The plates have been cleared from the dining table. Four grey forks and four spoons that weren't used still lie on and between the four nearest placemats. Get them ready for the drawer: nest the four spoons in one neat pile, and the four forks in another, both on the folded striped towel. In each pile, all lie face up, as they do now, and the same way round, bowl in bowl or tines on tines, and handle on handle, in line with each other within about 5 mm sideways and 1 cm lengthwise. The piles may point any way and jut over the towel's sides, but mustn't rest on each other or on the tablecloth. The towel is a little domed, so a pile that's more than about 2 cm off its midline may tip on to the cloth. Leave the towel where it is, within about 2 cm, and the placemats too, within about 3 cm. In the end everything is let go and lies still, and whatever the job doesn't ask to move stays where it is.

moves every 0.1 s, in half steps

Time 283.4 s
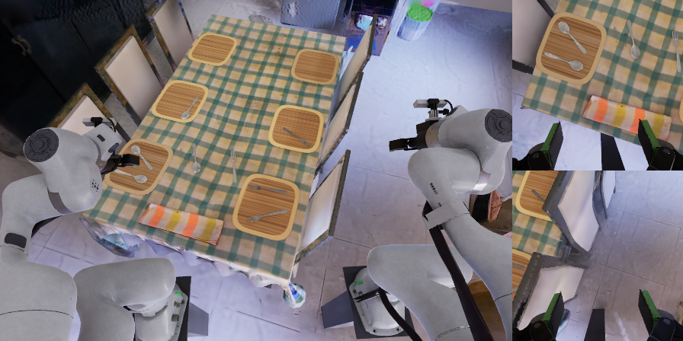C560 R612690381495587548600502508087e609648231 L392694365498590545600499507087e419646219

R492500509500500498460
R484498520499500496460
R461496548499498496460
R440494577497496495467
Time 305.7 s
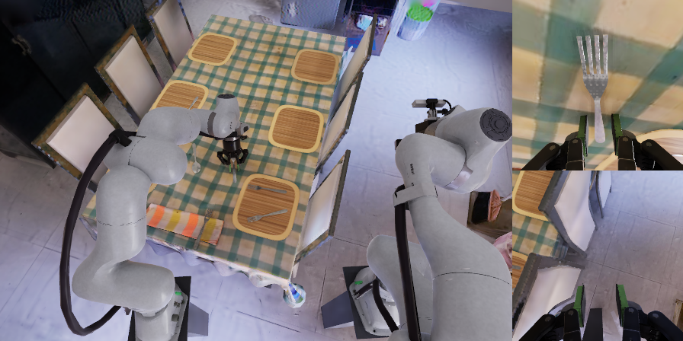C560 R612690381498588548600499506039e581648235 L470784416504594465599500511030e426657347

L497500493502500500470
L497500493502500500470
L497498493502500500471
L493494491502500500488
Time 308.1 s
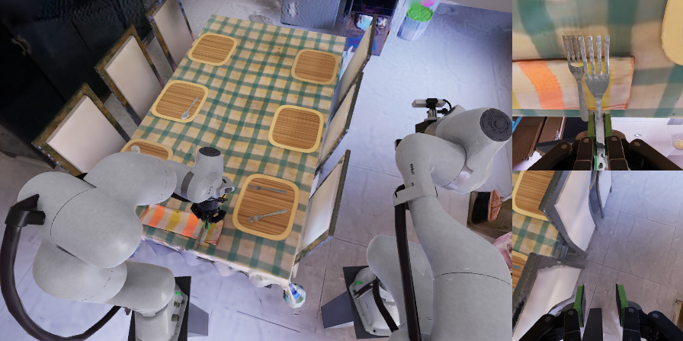C560 R612690381498588548600499507039e581648235 L449770342488593466597503475011e422621292

L505504472501506492490
L512498488499502492490
L517492497499502492490
L518490499499502492490
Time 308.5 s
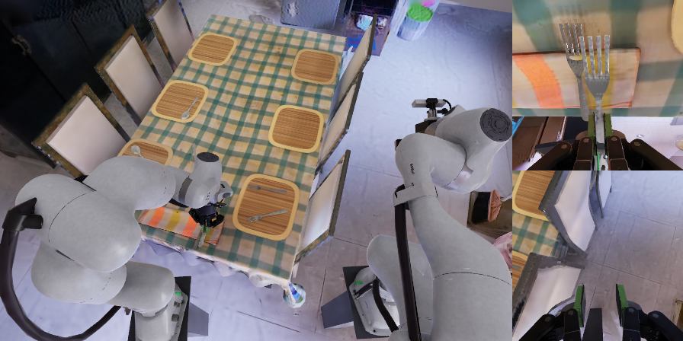C560 R612690381498588548600499507039e581648235 L448771340488593466597503474011e422621291

L518490499499502492490
L519490497499502492490
L519490497499502492490
L516490499499502492490
L514490500499500494490
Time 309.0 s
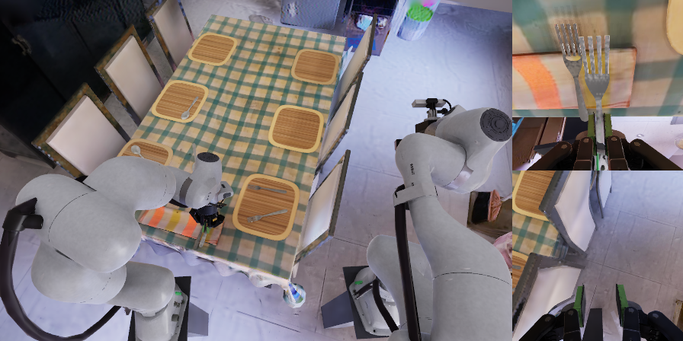C560 R612690381497588548600499507039e581648235 L449771340488593466596502473011e422621291

L512490500499500494490
L512490500501500494490
L512490500501500494490
L512490500499500494490
L513490498499500494490
L513490498499500494490
L513490498499500494490
L513490498499500494490
L511490498499500494490
L508490499
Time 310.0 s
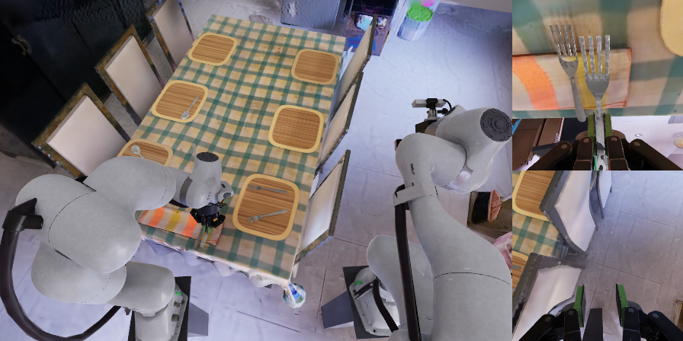C560 R612690381497588548600499507039e581648235 L450771340490594466596500473011e422621291

L504490501
L502492500
L502492500
L502492498
L502492498
L502492498
L496494499
L492496499
L478500498
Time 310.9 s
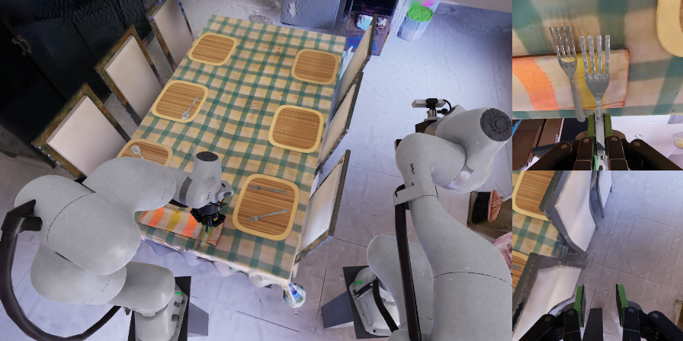C560 R612690381497588548600499507039e581648235 L450771340491594466596500473011e422620290

L465504500
L451516500
L440528504500500500490
L446538505
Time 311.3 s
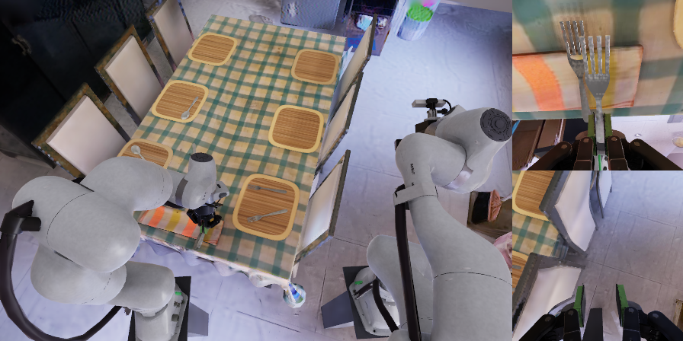C560 R612690381497588548600499507039e581648235 L446772340492594466597499474011e421620291

L455544504
L469542505
L479540506497504504490
L485532507495504503490
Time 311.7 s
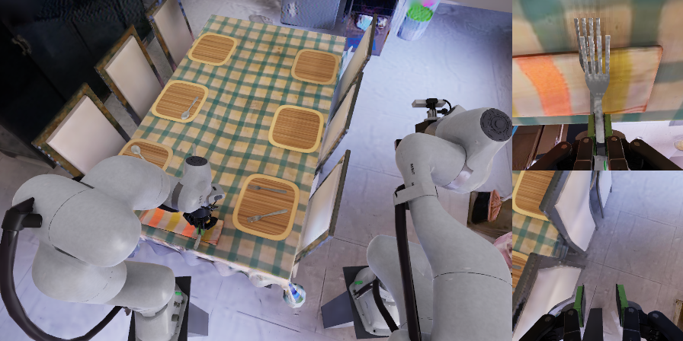C560 R612690381497588548600499507039e581648235 L443776339492594467597499474011e421621292

L485526507495504503490
L486522510
L486518512
L485518514
L485518514
L486518512
L488518512
L488518512
L488518512
L488518512
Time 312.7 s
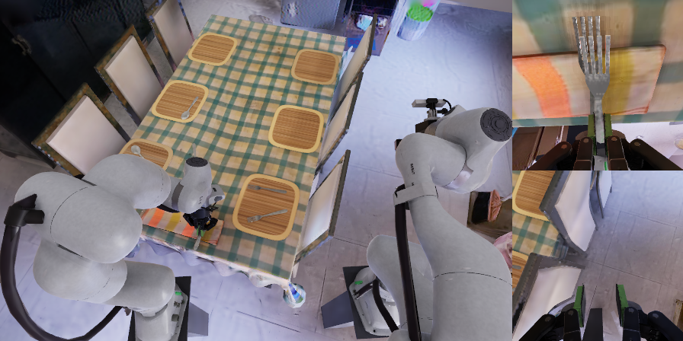C560 R612690381497588548600499507039e581648235 L443777339492594467596499473011e421621294

L488518512
L490516510
L496512510
L501508506
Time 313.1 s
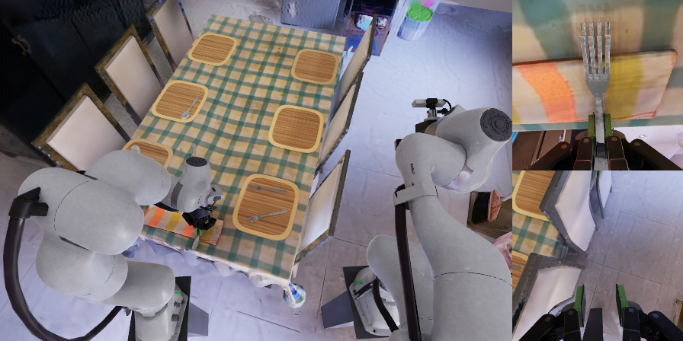C560 R612690381497588548600499507039e581648235 L441778340491593466596499472011e421622297

L501504504
hold
hold
hold
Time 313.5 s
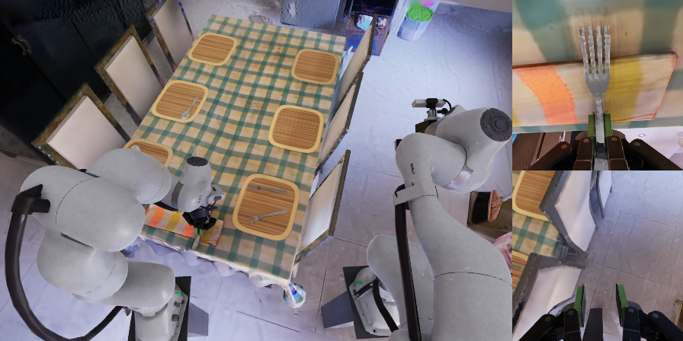C560 R612690381497588548600499507039e581648235 L441779340491593465596499472011e421622298

hold
L500498500502498502529
L500498500500498502529
L500498500500498502529
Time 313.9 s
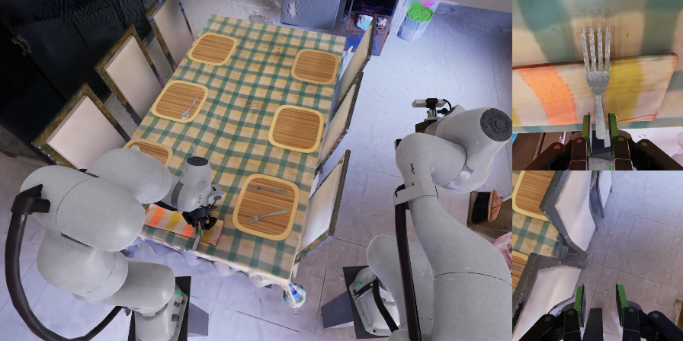C560 R612690381497588548600499507039e581648235 L441779340491593466596499472029e421622298

L500498498500500500517
hold
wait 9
L500486498
L500474498
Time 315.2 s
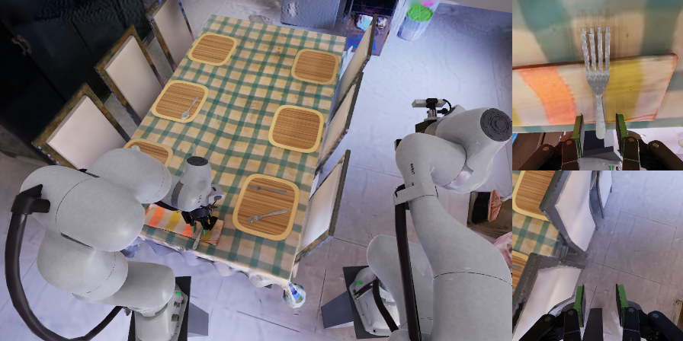C560 R612690381497588548600499507039e581648235 L441779340491593465596499472040e421622298

L514448502500488500500
L529420509502476500500
L567414522504442501500
L600418531506416499500
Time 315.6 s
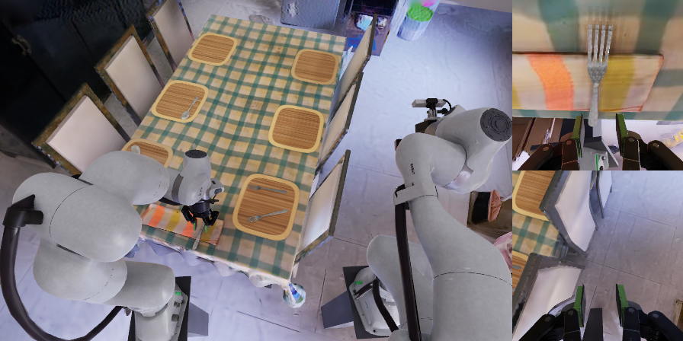C560 R612690381497588548600499507039e581648235 L445771342496593464599500489040e421621293

L626438534504400499500
L639456532502392498500
L643472533500388498500
L644482537500386498500
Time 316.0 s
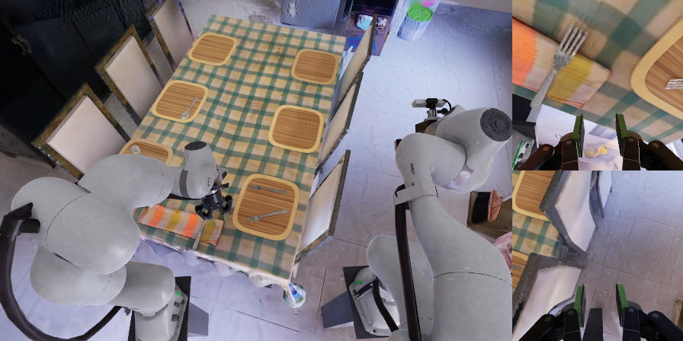C560 R612690381497588548600499507039e581648235 L463765348515594469590500543040e422620290

L643492541500386498500
L643500541500386498500
L643510543498384498500
L645516541498384498500
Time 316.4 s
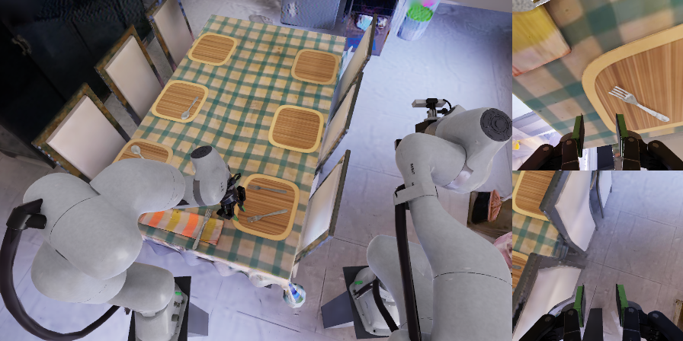C560 R612690381497588548600499507039e581648235 L482764354528595485550499586040e424621291

L643526543497386495500
L643532543497386495500
L629540538495398495500
L616546534495410493500
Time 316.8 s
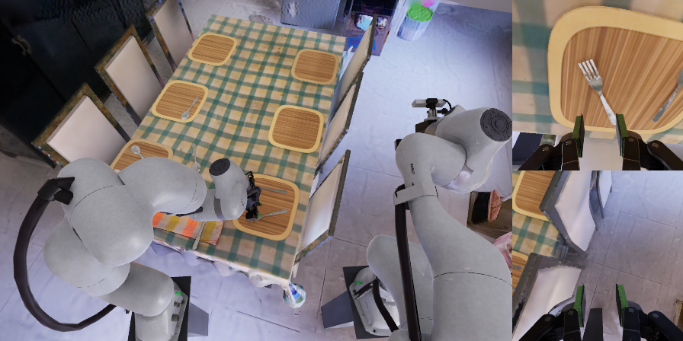C560 R612690381497588548600499507039e581648235 L501767360532595503496498600040e430624299

L585548527495436495500
L555548522496458497500
L529534519498478498500
L515520517500488498500
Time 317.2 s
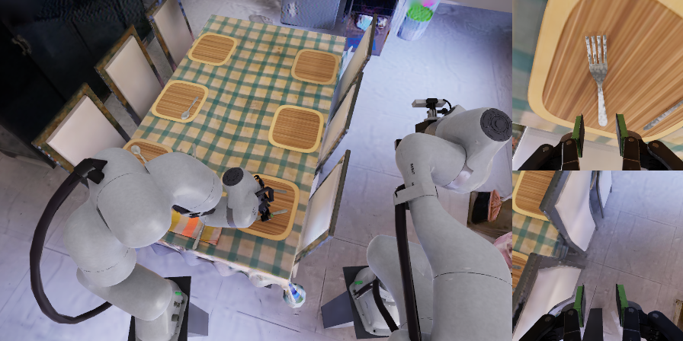C560 R612690381497588548600499507039e581648235 L509773361532594508475500597040e436628308

L510508512500494498500
L509500510
L507498509
L507500507
L505500507
L505500507
L505500507
L505500507
L505500507
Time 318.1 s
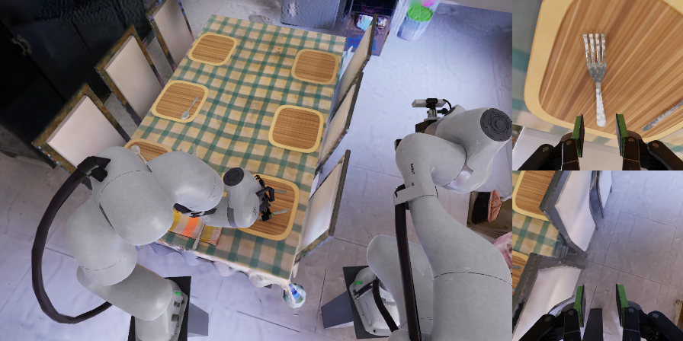C560 R612690381497588548600499507039e581648235 L509774362533594509474500597040e436629309

L505500507
L503502505
L502504502
L502504502
L502504500
L502504500
L502504500
L502504500
L502504500
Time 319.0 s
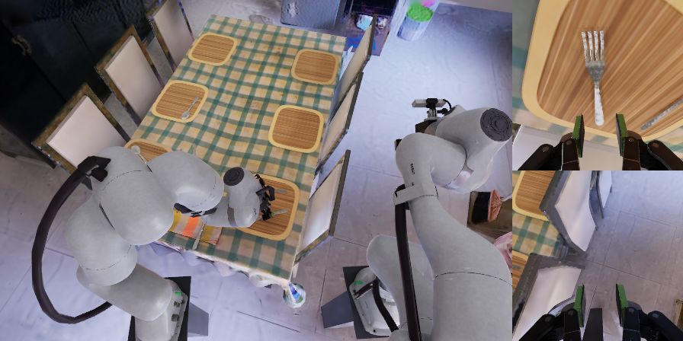C560 R612690381497588548600499507039e581648235 L510773363533594509473500596040e437629309

hold
hold
hold
hold
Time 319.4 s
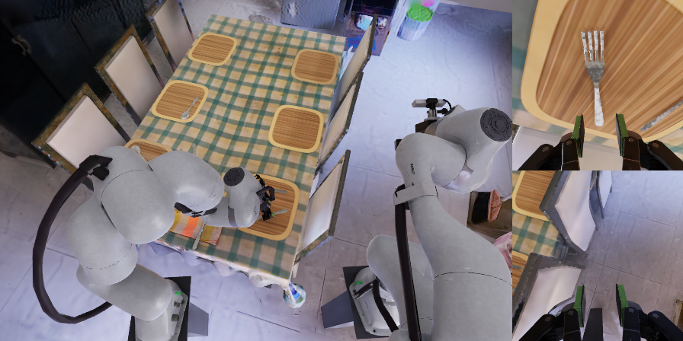C560 R612690381497588548600499507039e581648235 L510774363533594509473500596040e437629310

hold
L504500501500500500490
L506504499500500500490
L512514500500500500491
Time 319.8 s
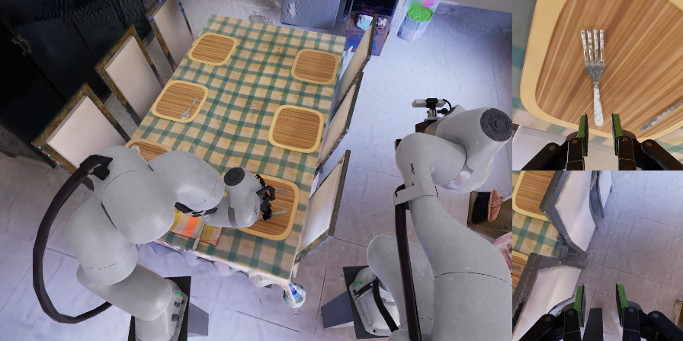C560 R612690381497588548600499507039e581648235 L510774363533594509473500596030e437629310

L516522499
L518532499
L518536499
L514532498
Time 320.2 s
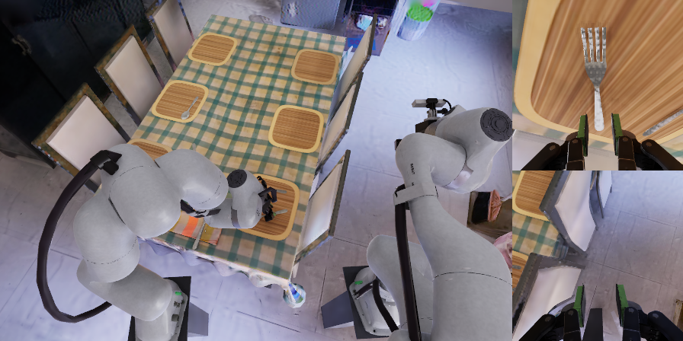C560 R612690381497588548600499507039e581648235 L512778363533594509472500596030e439632313

L511526498
L509518497
L507512497
L507508497
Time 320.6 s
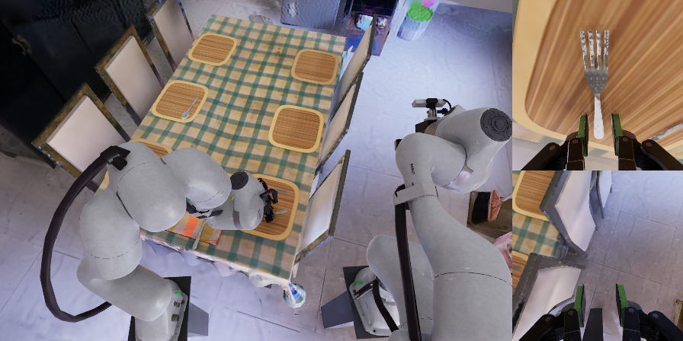C560 R612690381497588548600499507039e581648235 L512781363533594509471501596030e441634317

L505508497
L505506497
L503506496
L503504496
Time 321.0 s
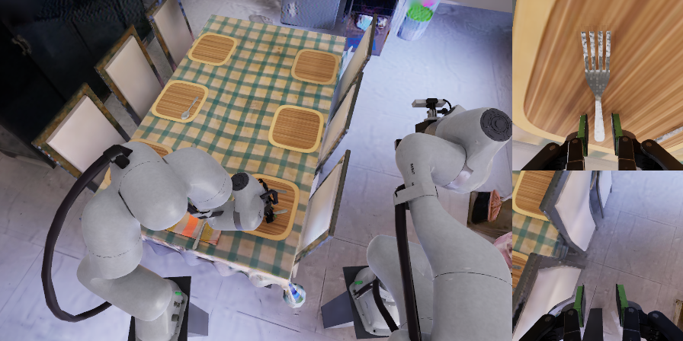C560 R612690381497588548600499507039e581648235 L513782363533594509471501596030e441635318

hold
hold
hold
hold
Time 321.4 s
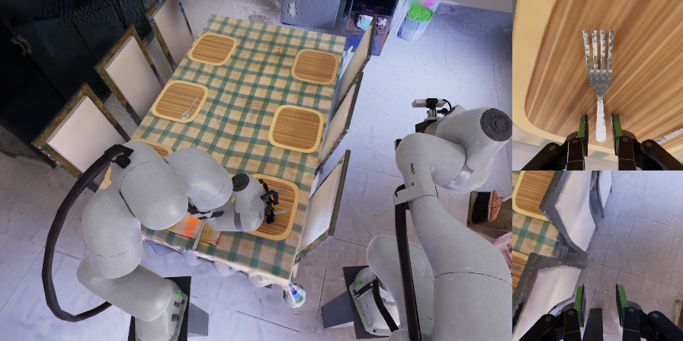C560 R612690381497588548600499507039e581648235 L513782363533594509472500596030e441635318

hold
hold
hold
hold
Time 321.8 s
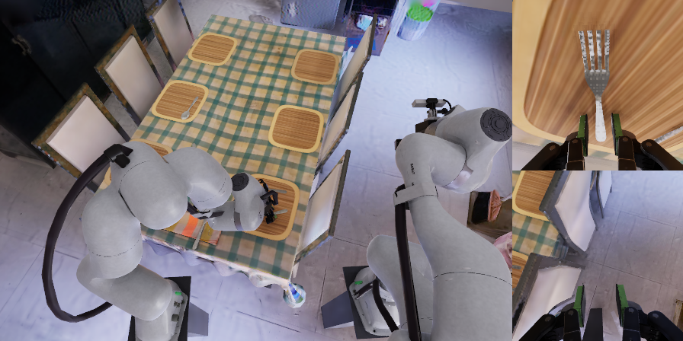C560 R612690381497588548600499507039e581648235 L513782363533594509473500596030e441635318

hold
hold
hold
L500496500500498500470
L500494500500498500470
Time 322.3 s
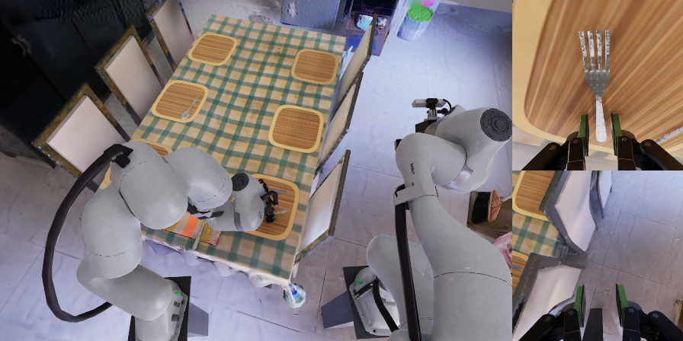C560 R612690381497588548600499507039e581648235 L513782363533594509473500596021e441635318

L500494500500498500471
L500494500500498500488
L500494500500498500489
L500494500500498500489
L500484500500498500489
L500476500
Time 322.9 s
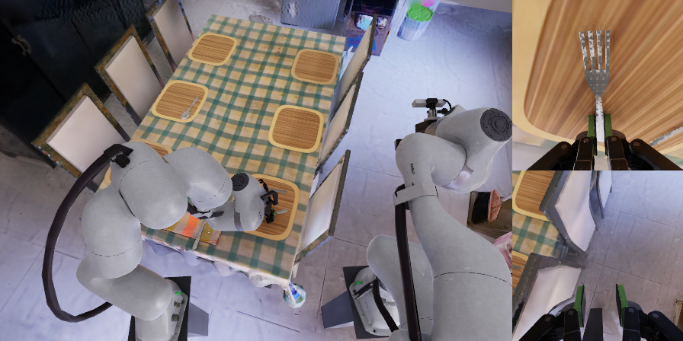C560 R612690381497588548600499507039e581648235 L513782363533594509473500596011e441635318

L489448496500510500490
L475420490500522502490
L439408475500554502490
L401406465502580502490
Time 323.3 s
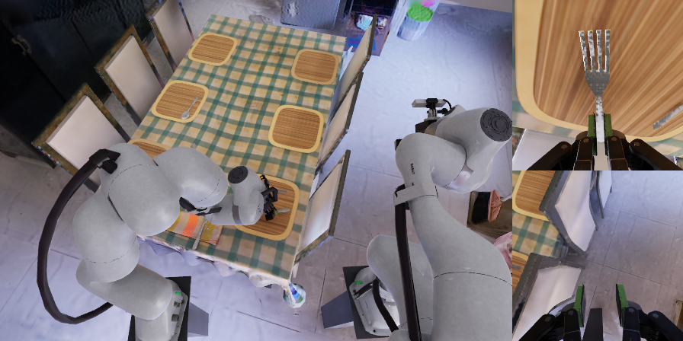C560 R612690381497588548600499507039e581648235 L513775362535593503489501599011e437630312

L366420455504598503490
L351438446504606503490
L352454440503610505490
L359464435503612505490
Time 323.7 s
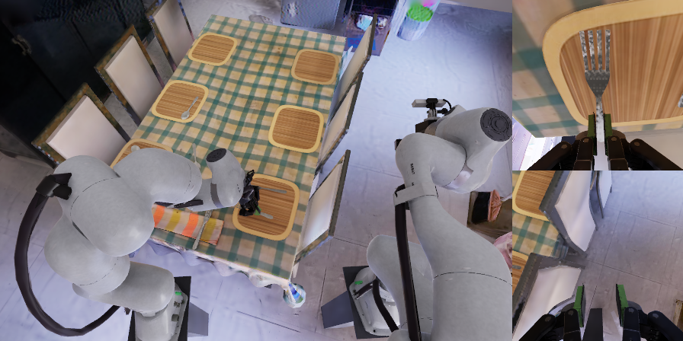C560 R612690381497588548600499507039e581648235 L495766357534593485543499590011e427623300

L358474439505614507490
L356480443505614507490
L353486444503616507490
L351490446503616507490
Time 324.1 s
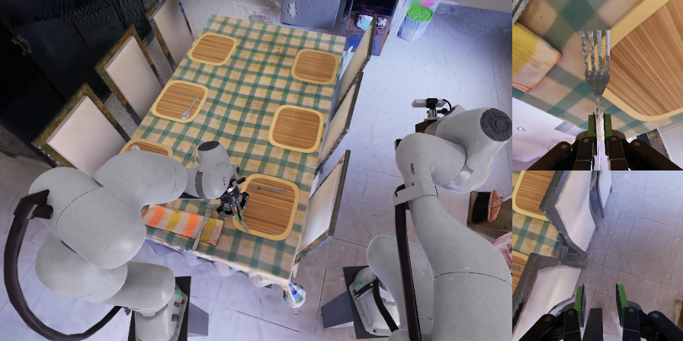C560 R612690381497588548600499507039e581648235 L478764349520593470587497550011e424621294

L351496446503614507490
L353500448505614507490
L364508452505600507490
L376512456505588507490
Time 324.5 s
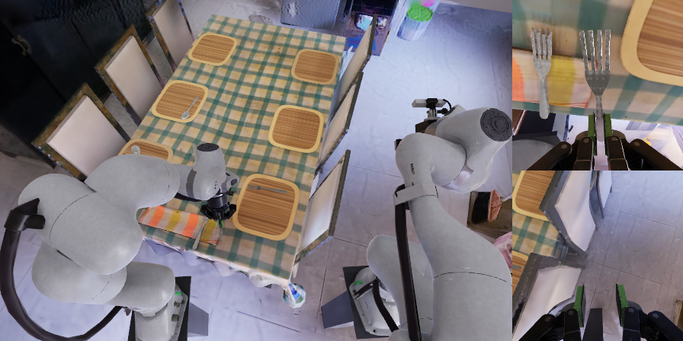C560 R612690381497588548600499507039e581648235 L463766344504593465600496502011e423621291

L402516467503564509490
L423516477503544509490
L445510489505526509490
L458504497505514507490
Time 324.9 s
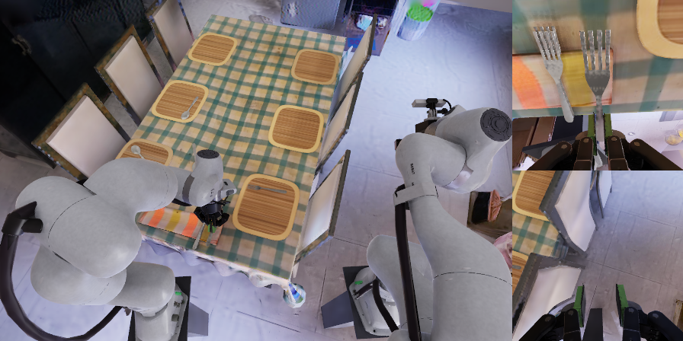C560 R612690381497588548600499507039e581648235 L455769340495593465597496475011e423620289

L464500500505508507490
L465498500505506507490
L465498500505506507490
L465498500505506507490
L465498500505506507490
L465498500505506507490
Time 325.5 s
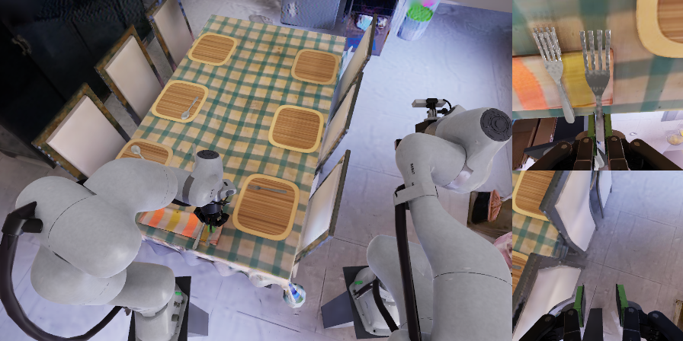C560 R612690381497588548600499507039e581648235 L455769340495593465597496474011e423620289

L466498498505506507490
L472498499505504507490
L474496500503504505490
L476494500503502505490
